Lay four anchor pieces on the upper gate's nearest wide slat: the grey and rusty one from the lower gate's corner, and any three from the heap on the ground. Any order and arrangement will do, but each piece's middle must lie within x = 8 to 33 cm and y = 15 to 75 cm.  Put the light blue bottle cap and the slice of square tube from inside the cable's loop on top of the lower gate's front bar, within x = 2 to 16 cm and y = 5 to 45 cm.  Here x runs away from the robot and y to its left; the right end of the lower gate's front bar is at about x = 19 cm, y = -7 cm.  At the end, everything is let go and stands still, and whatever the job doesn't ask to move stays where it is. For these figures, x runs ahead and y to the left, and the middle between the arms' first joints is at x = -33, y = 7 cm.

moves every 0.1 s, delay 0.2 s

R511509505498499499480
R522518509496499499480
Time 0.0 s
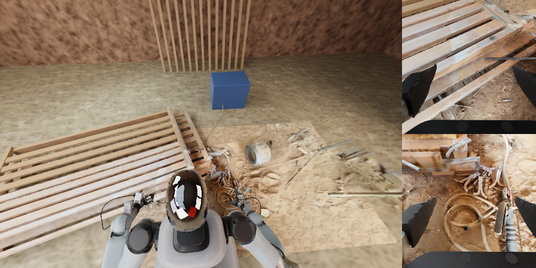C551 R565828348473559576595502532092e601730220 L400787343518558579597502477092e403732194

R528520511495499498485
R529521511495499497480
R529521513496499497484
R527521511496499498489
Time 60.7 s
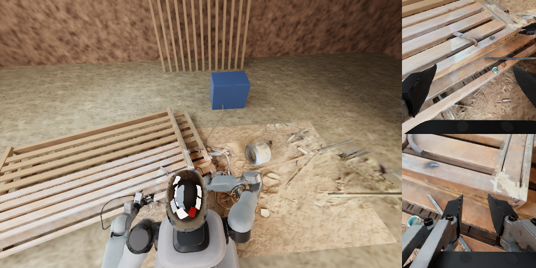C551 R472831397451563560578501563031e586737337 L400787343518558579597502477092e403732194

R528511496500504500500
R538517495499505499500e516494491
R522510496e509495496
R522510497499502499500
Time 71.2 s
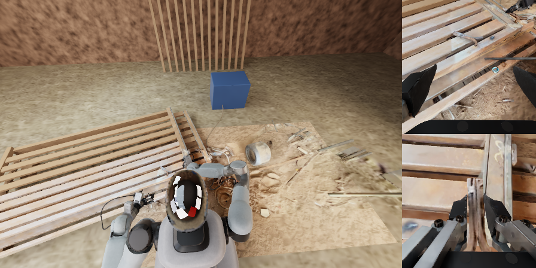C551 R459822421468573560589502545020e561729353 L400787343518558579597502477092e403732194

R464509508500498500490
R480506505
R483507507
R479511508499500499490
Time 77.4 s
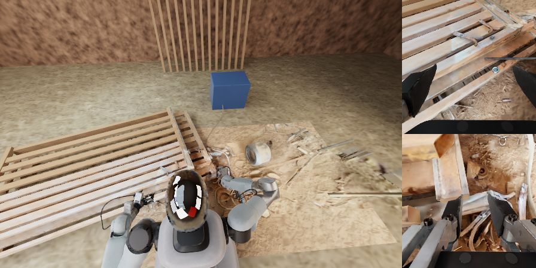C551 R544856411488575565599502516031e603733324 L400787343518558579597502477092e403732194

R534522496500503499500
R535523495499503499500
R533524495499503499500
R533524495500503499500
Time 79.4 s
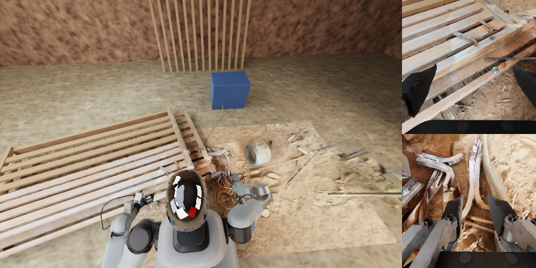C551 R575884409495576565600501506031e596746321 L400787343518558579597502477092e403732194

hold
R499508505
R499514509
R501512507
R504510505
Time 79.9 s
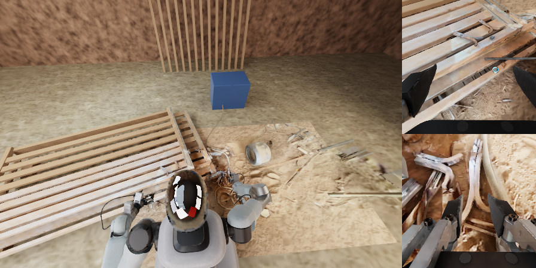C551 R574887412494576565600502506031e594748321 L400787343518558579597502477092e403732194

R503509506
R501509505
R502508504
R503506502
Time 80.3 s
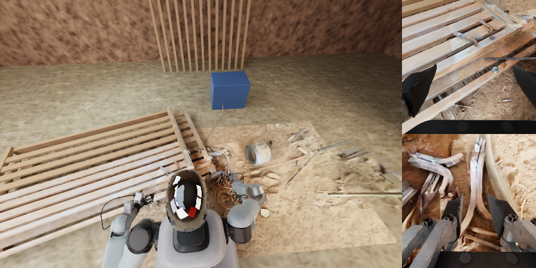C551 R574890414495576565600502506031e589752322 L400787343518558579597502477092e403732194

R502506501
R501506502
R501507502
R501505502
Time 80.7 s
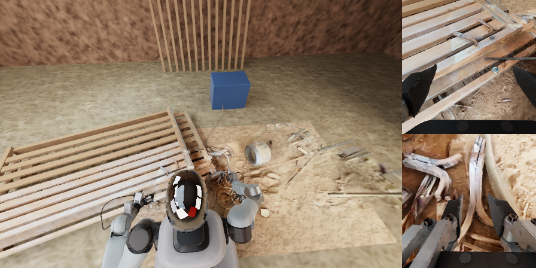C551 R575892416495576565600501506031e585754323 L400787343518558579597502477092e403732194

R502503499499501500469
R502502498499501500469
R501501499500500500479
R501501498500500500483
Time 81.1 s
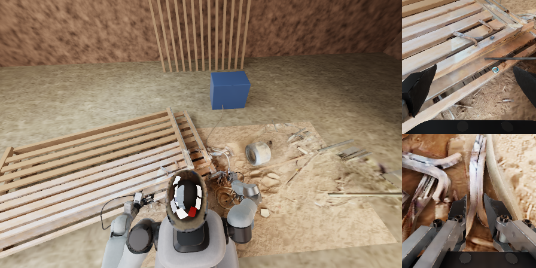C551 R575893417495576565600502505018e584755323 L400787343518558579597502477092e403732194

R501501498500500500483
R501501498500500500483
R500501498
R501501498
R501501499
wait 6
R497482498499498499490
R493464498499496499490
R481451506501494501490
R467450507501492502490
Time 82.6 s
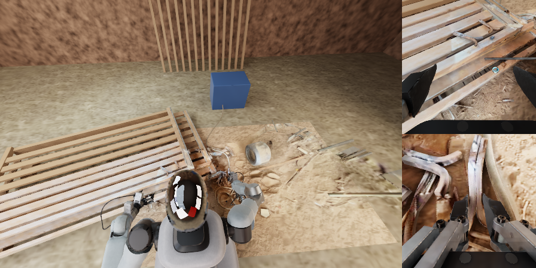C551 R576887415496577564600500507018e589750323 L400787343518558579597502477092e403732194

R456455504500491502490
R454458503500491501490
R451461501500491501490
R452461500501491502490
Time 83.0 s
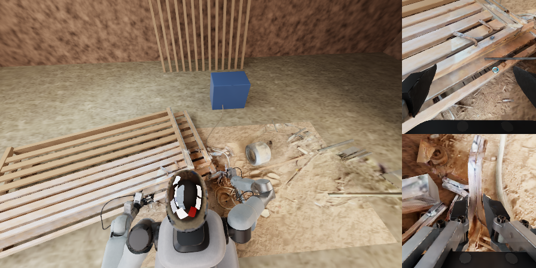C551 R562869417488577563598500518018e600737325 L400787343518558579597502477092e403732194

R453462500501491501490
R454462500500492501490
R452461500500492501490
R453461500501491501490
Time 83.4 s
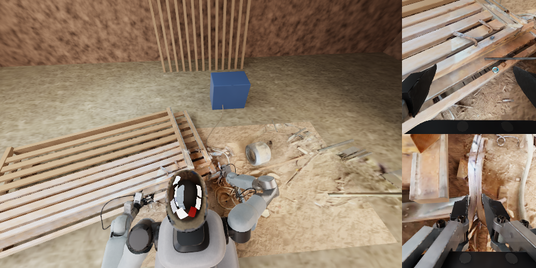C551 R544855416480577561595501530018e602729327 L400787343518558579597502477092e403732194

R453461500501491501490
R455461500501492500490e496482513
R453460501501491501490e494482514
R451460500501490501490
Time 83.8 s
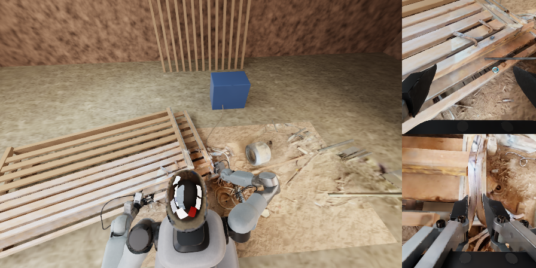C551 R527841416473577558591501540018e602723330 L400787343518558579597502477092e403732194

R453462500501491501490
R453461500501492501490
R453460501501492501490
R453459501501491501490
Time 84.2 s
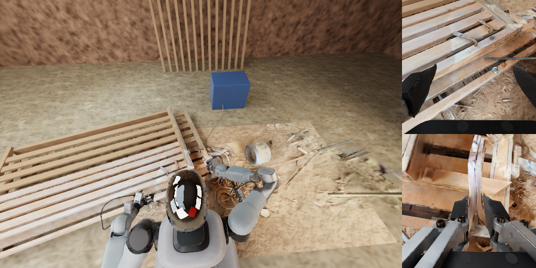C551 R509827415466577554586502552018e599718336 L400787343518558579597502477092e403732194

R453459501501491500490
R454460501501492500490
R453460501502491501490
R454460501502491501490
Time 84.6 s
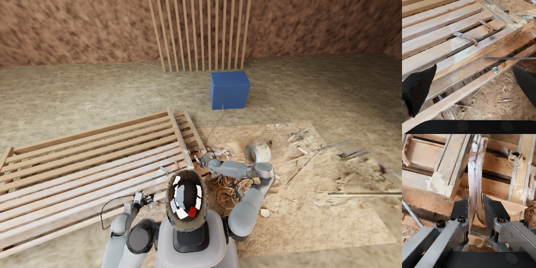C551 R491812414460577549579502561018e594713342 L400787343518558579597502477092e403732194

R454460500501492501490e478475519
R454459500501492501490e475471520
R454462501501490500490
R454467501501490500490
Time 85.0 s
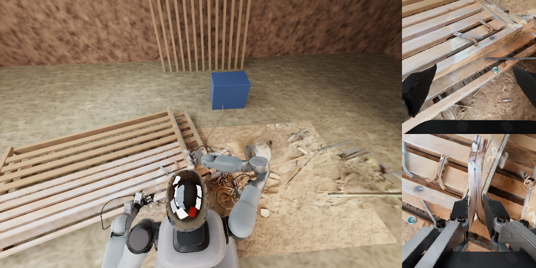C551 R473797414453577544571502570018e585706349 L400787343518558579597502477092e403732194

R457480502501491500490
R461492502501492500490e467481515
R466501502501493500490e466481513
R471510503502493500490
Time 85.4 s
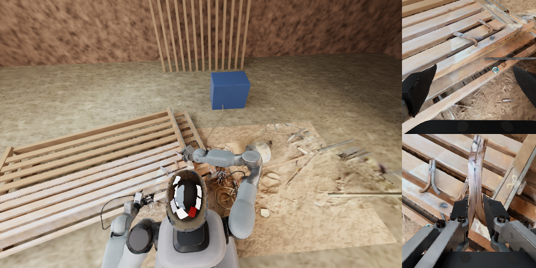C551 R455790412448577537561503579018e574701355 L400787343518558579597502477092e403732194

R476521503501493500490
R478527501500493500490
R480529501500494500490e474509506
R483530502500495500490e475511505
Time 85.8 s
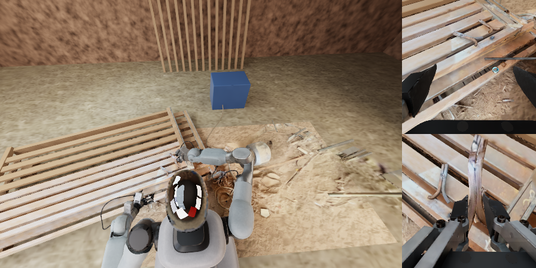C551 R444797412444576532551502586018e562700359 L400787343518558579597502477092e403732194

R485532502501495499490
R491520503
R490519501500498500490
R486524502500496501490
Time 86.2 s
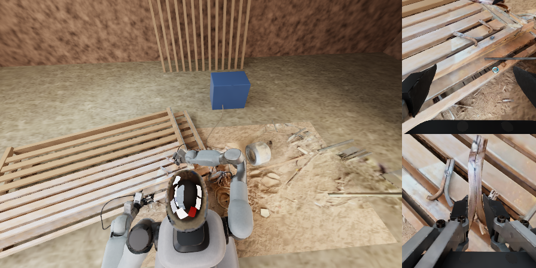C551 R438809412442577528546502589018e553706360 L400787343518558579597502477092e403732194

R484533499500495500490
R491520502
R491518503501498500490e490521497
R488521503501496501490e488526495
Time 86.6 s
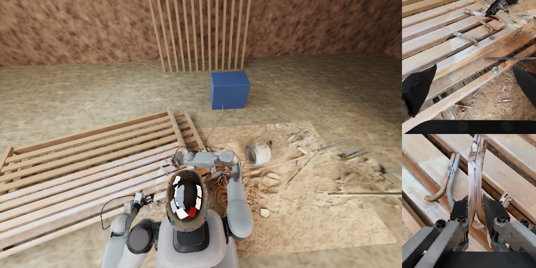C551 R433818411441577525541502591018e547711360 L400787343518558579597502477092e403732194

R487525498499497501490
R491515502
R493511503
R494511502
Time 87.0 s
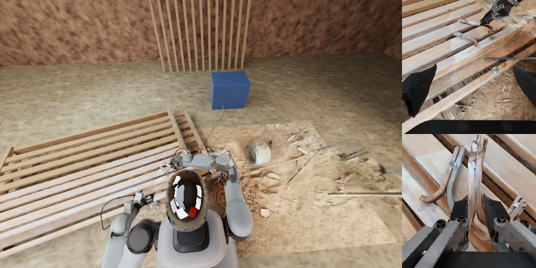C551 R428827412439576523537502593018e541720359 L400787343518558579597502477092e403732194

R494511500e494516495
R495508501e497516495
R496506501
R496502501
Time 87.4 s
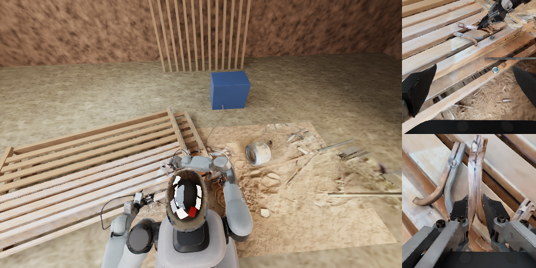C551 R427832412440576523537501593018e538724357 L400787343518558579597502477092e403732194

R497503501
R498504501
R498505500e500512496
R498505500e501512495
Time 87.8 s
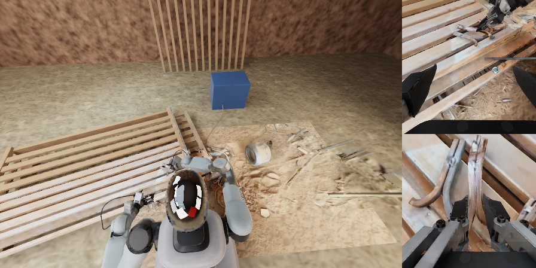C551 R426834412440576523537502593018e537727356 L400787343518558579597502477092e403732194

R498502500499500501514
R500499502500499500512
R499497501500499500510
R499498501
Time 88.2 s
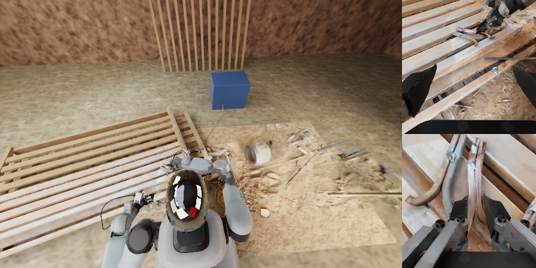C551 R426836412439576522536502593026e537730355 L400787343518558579597502477092e403732194

hold
hold
hold
hold
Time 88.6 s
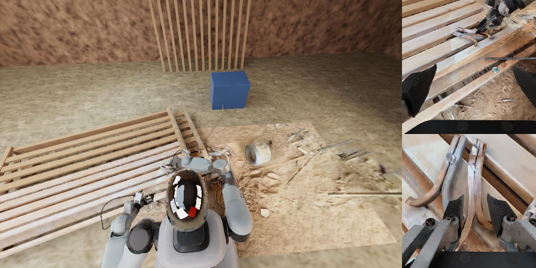C551 R426835412439576522536502593029e540728356 L400787343518558579597502477092e403732194

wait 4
R508479497500502500500
R516458495500505500500
R527453492501511502505
R534461484501515503505
R535480478500515502506
R530490481500513502500
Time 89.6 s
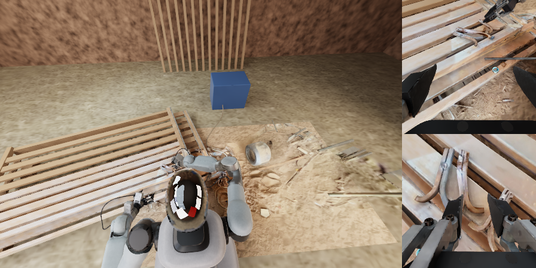C551 R438820411444576533552501586032e554724356 L400787343518558579597502477092e403732194

R524497484499510502500e524501493
R526502489500511502500e521501493
R531506492501513501500
R531510489500512500500
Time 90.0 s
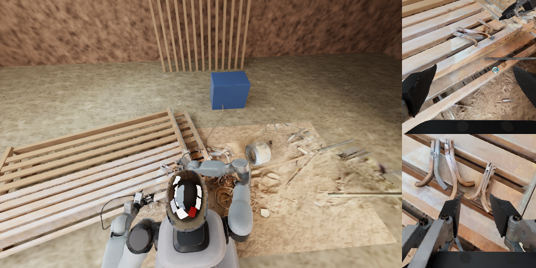C551 R449817407449574544566501575035e568725352 L400787343518558579597502477092e403732194

R529512489500511501500
R529513492500512502500
R532517492500513501500
R531516492500513501500
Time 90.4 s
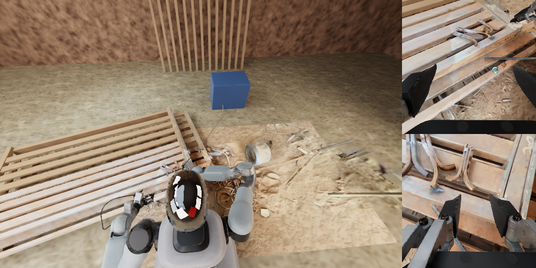C551 R461821405456573552577501563035e574728349 L400787343518558579597502477092e403732194

R531516491500513501500
R533517492500513500500
R519511494500507500500
R519510495500507501500
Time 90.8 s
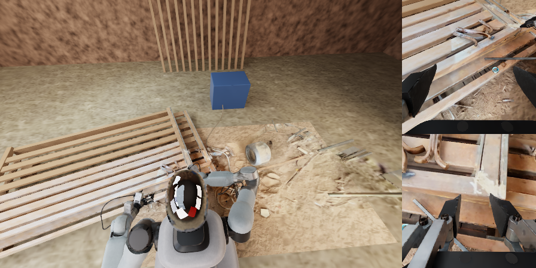C551 R476829402468572561589501545035e580734343 L400787343518558579597502477092e403732194

R527513495500511501500
R535519492500513500500
R519511494500508500500
R520511495500508500500
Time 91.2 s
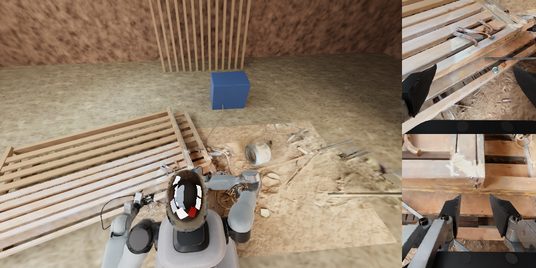C551 R485833401476571566594501533035e583738339 L400787343518558579597502477092e403732194

R527512496501511501500
R534518492500513500500
R521512495500508500500e502504496
R520511496500508500500e501503497
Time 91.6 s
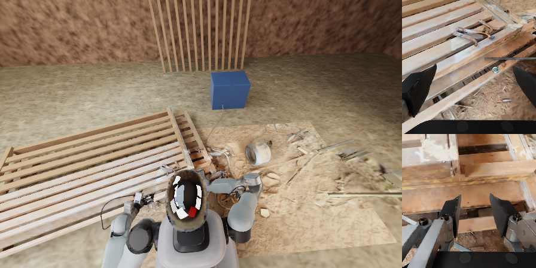C551 R495838399485571569598502519035e585741336 L400787343518558579597502477092e403732194

R529513497501511500500
R535518493501513499500
R523513495500508499500
R521512496500508500500
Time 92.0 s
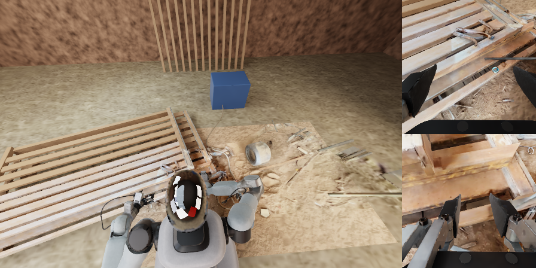C551 R505843398495570572600501505035e586743333 L400787343518558579597502477092e403732194

R529514497501512500500
R536519493500514499500
R534520495501514500500
R533521496501514500500
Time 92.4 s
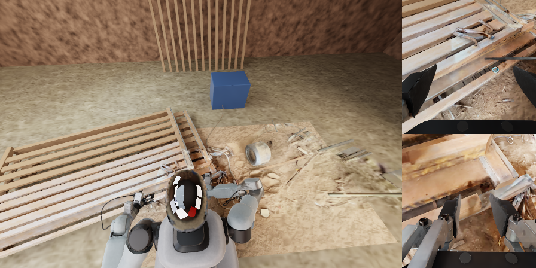C551 R515849396506569572600501491035e586747330 L400787343518558579597502477092e403732194

R531521496500513499500
R528523498500513499500
R528526500501514499500
R526526499501514499500
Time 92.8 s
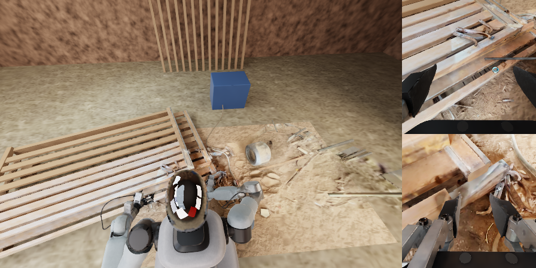C551 R525856396518568571597502474035e585751327 L400787343518558579597502477092e403732194

R523528502501513499500
R520531505501513499500
R519531505500513499500
R514520503500509500500e486517487
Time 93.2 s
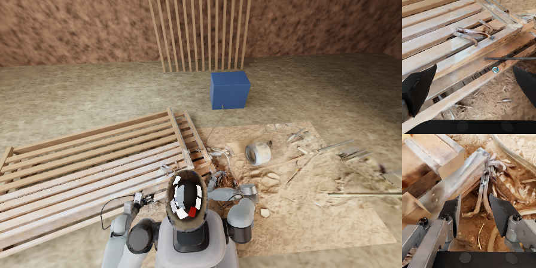C551 R535868397532567567589502455035e578759324 L400787343518558579597502477092e403732194

R511516503501505500500e491515486
R509519501500504500500
R508518501499503499500
R507513502500503499500
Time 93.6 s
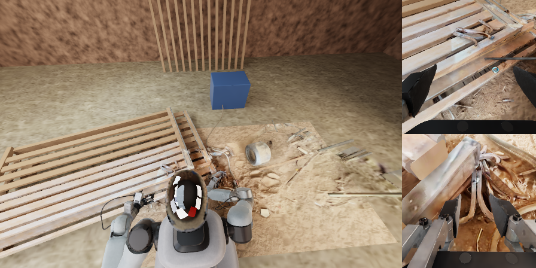C551 R539875399538566565585502448035e572764321 L400787343518558579597502477092e403732194

R506511501e492509491
R505510500500502500500e493509489
R506510498
R504508500500502500500
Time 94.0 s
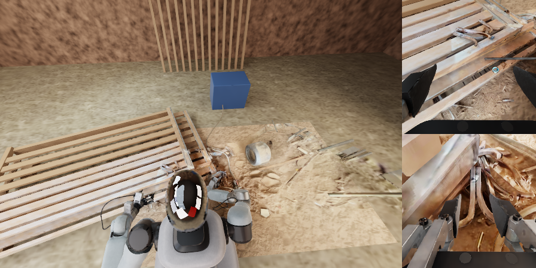C551 R540881400540566564584502445035e568767319 L400787343518558579597502477092e403732194

R503508500
R503508500499502500500
R504505499
R502502499e499504493
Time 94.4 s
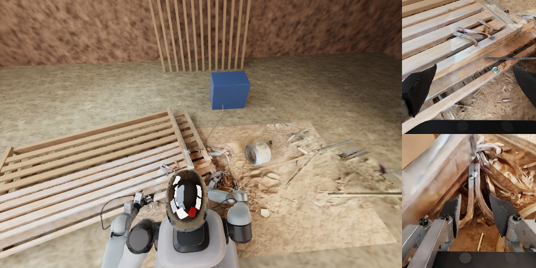C551 R541883401541566563583502444035e565769317 L400787343518558579597502477092e403732194

R501501499e500504493
R502503496
R501502498
R501501498
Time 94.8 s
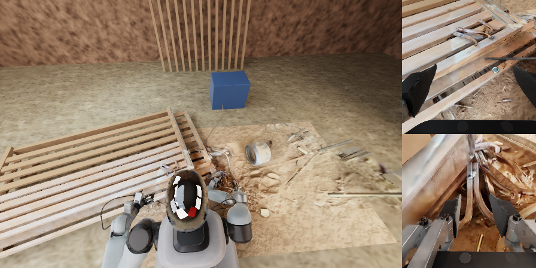C551 R542884401542566562582501443035e565770316 L400787343518558579597502477092e403732194

hold
hold
R501501498
R501501498
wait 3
R504506506
R507510511
R507508510
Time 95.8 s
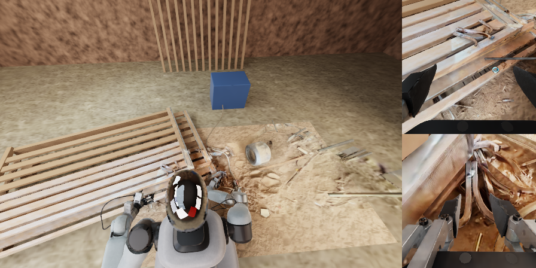C551 R542885401541567562582501443035e564770316 L400787343518558579597502477092e403732194

R506506509
R504506509
R504505509
R504504508
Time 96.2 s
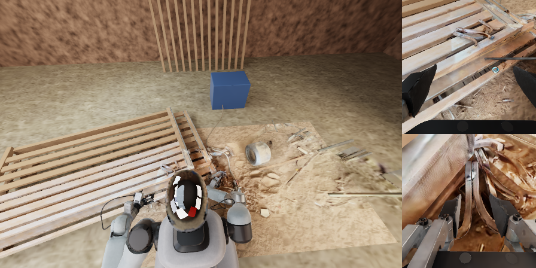C551 R544888404542567562582501443035e561771316 L400787343518558579597502477092e403732194

R502502506
R502502505
R502503506
R503504506
